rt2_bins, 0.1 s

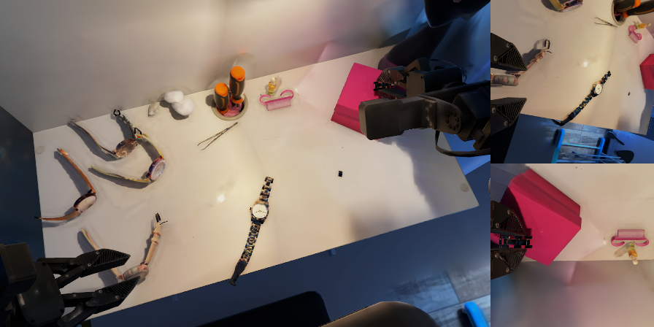R 442 -322 106, 63 -4 -78, 78 -5 63, 15. L 256 180 74, 13 -71 -69, -96 -28 10, 34. Camera 163 13 698, 33 -9 -94, -27 -96 0

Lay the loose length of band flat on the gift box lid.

0 129 131 127 128 128 128 255 128 128 128 128 128 128 171
